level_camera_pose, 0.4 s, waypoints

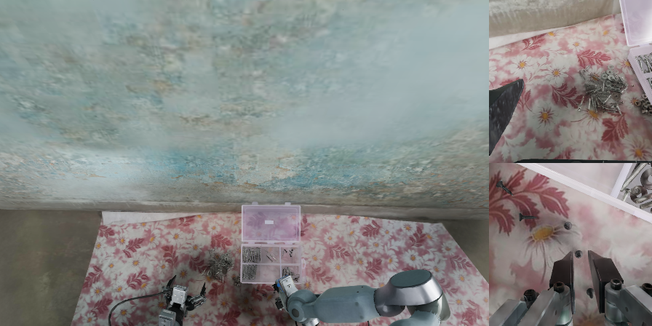R 157 1444 219, -12 97 23, 90 1 44, 14. L -169 1242 247, 18 56 81, 98 0 -22, 101. Camera 1469, 1 87 49, 100 -1 0
R539861305488597523590501544014 L458811312518556581598500478101

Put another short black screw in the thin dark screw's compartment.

R539864304488597522590501545014
